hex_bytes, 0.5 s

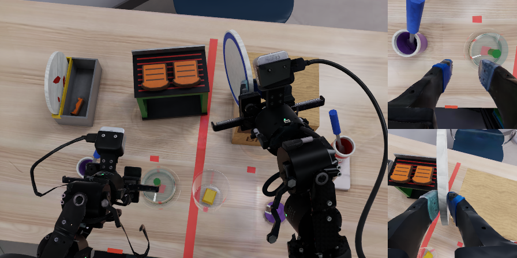R 87 589 291, -25 53 81, 96 4 27, 7. L -135 769 189, 8 90 44, 99 -4 -11, 29. Camera 899, 0 94 34, 100 0 0

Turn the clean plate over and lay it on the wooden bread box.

7A48608137D4828A10FFF707A3D9168447C1874AE4
